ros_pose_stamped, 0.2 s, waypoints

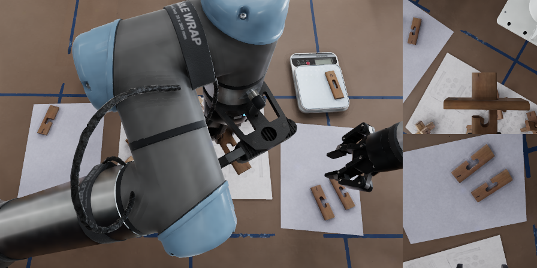R 340 -312 181, 1 37 -93, -96 28 10, 46. L 370 -68 298, -4 -1 -100, -50 87 1, 28. Camera 182 -25 809, 34 -1 -94, 0 -100 1
right_pose: {position: {x: 0.3396, y: -0.3117, z: 0.1813}, orientation: {x: -0.582, y: 0.791, z: 0.148, w: 0.115}}
right_gripper: {position: 0.0457}
left_pose: {position: {x: 0.3701, y: -0.0683, z: 0.2981}, orientation: {x: 0.257, y: -0.966, z: -0.001, w: 0.021}}
left_gripper: {position: 0.0280}

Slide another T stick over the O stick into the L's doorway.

right_pose: {position: {x: 0.3481, y: -0.3706, z: 0.1026}, orientation: {x: -0.370, y: 0.926, z: 0.068, w: 0.035}}
right_gripper: {position: 0.0454}
left_pose: {position: {x: 0.3751, y: -0.0825, z: 0.2992}, orientation: {x: 0.039, y: -0.999, z: 0.001, w: 0.026}}
left_gripper: {position: 0.0000}
